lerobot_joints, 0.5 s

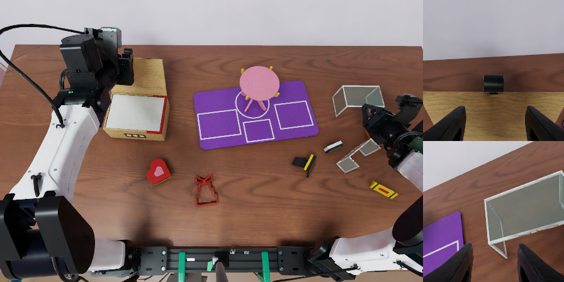R joints -37 101 50 17 -37 4, 413 -439 140, 89 7 -46, -13 -91 -39, 34. L joints 3 95 74 -10 8 5, 501 266 251, 85 -7 -52, -8 -100 -1, 45. Camera 67 36 793, 35 -1 -94, 0 -100 1
{"right_j1.pos": -36.6, "right_j2.pos": 101.3, "right_j3.pos": 49.8, "right_j4.pos": 16.7, "right_j5.pos": -36.6, "right_j6.pos": 4.1, "right_grip.pos": 36, "left_j1.pos": 3.4, "left_j2.pos": 95.2, "left_j3.pos": 73.6, "left_j4.pos": -9.6, "left_j5.pos": 7.8, "left_j6.pos": 4.5, "left_grip.pos": 47}

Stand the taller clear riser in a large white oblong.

{"right_j1.pos": -43.2, "right_j2.pos": 108.2, "right_j3.pos": 61.4, "right_j4.pos": 7.8, "right_j5.pos": -38.7, "right_j6.pos": -19.5, "right_grip.pos": 35, "left_j1.pos": 3.4, "left_j2.pos": 95.2, "left_j3.pos": 73.6, "left_j4.pos": -9.6, "left_j5.pos": 7.8, "left_j6.pos": 4.5, "left_grip.pos": 48}
